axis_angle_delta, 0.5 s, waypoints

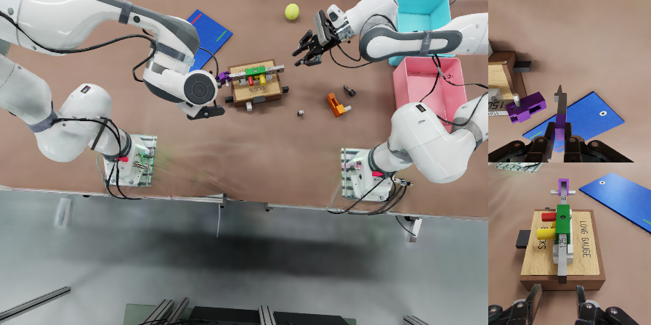R 388 -171 170, -15 68 -72, 97 23 1, 41. L 204 184 241, 49 16 -86, -25 97 4, 12. Camera -246 9 1035, 22 1 -98, 6 -100 0

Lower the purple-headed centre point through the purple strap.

right position: -0.2 0.2 0.2; rotation: 0.85 0.51 0.10 0.8; gripper: 4.0
left position: -3.3 2.7 0.6; rotation: -0.45 -0.89 0.08 1.6; gripper: 0.0
